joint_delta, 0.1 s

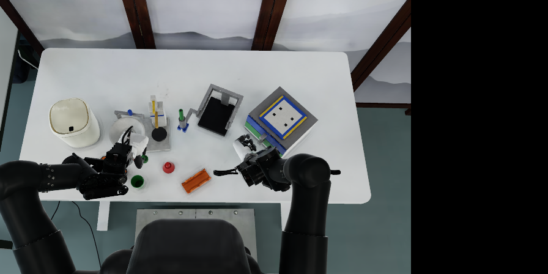R joints 98 -8 -60 86 -129 15 -11, 449 -249 58, 25 -75 -61, 22 66 -72, 56, tips -55 116 179, -60 191 193, -61 125 142, -81 131 131, -100 135 121. L joints -103 27 38 -103 45 11 40, 396 149 105, -14 -30 -94, 99 -12 -11, 8, tips 44 117 193, 51 155 204, 49 121 147, 71 121 140, 92 120 134. Camera 59 -41 1165, 36 -1 -93, 0 -100 1

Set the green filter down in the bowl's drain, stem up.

R500500500500500500500505t500501500i500500500 L506499500512502501497492t500499500i500500500
